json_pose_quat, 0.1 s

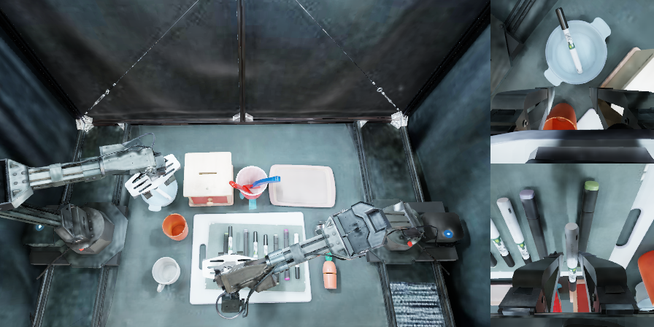R -78 38 68, 37 3 -93, 0 100 3, 13. L 108 249 155, 13 15 -98, 63 -78 -4, 42. Camera -239 -4 1061, 42 -1 -91, -1 -100 0
{"right": {"position": [-0.078, 0.038, 0.068], "rotation": [0.188, 0.002, 0.982, 0.016], "gripper": 0.013}, "left": {"position": [0.108, 0.249, 0.155], "rotation": [0.050, -0.939, -0.331, -0.085], "gripper": 0.042}}

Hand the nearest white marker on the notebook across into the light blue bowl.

{"right": {"position": [-0.065, 0.065, 0.101], "rotation": [0.219, -0.025, 0.973, 0.072], "gripper": 0.000}, "left": {"position": [0.092, 0.226, 0.168], "rotation": [0.035, -0.957, -0.281, -0.065], "gripper": 0.043}}
